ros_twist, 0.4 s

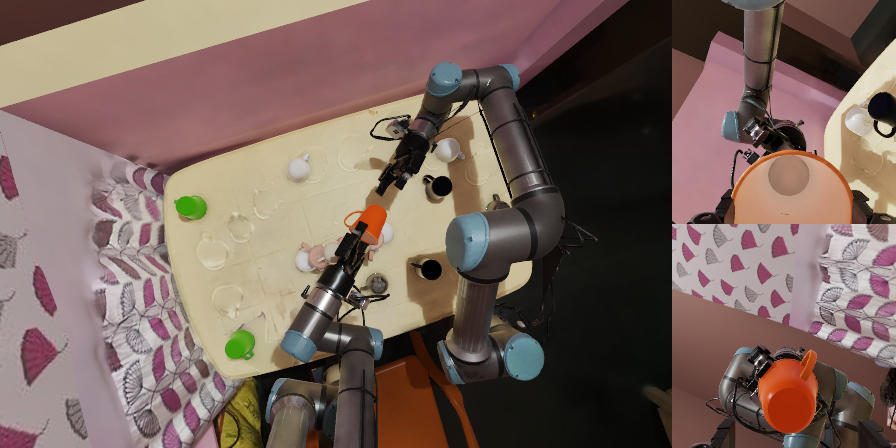R 528 -37 285, -62 74 25, 8 38 -92, 88. L 451 52 318, 62 -74 -26, -44 -6 -90, 77. Camera 453 134 1162, 4 -3 -100, -32 -95 1

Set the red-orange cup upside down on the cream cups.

right_twist: {linear: {x: -0.049, y: 0.047, z: 0.023}, angular: {x: 0.00, y: 0.00, z: 0.00}}
right_gripper: {position: 0.088}
left_twist: {linear: {x: 0.000, y: -0.001, z: 0.000}, angular: {x: 0.00, y: 0.00, z: 0.00}}
left_gripper: {position: 0.050}
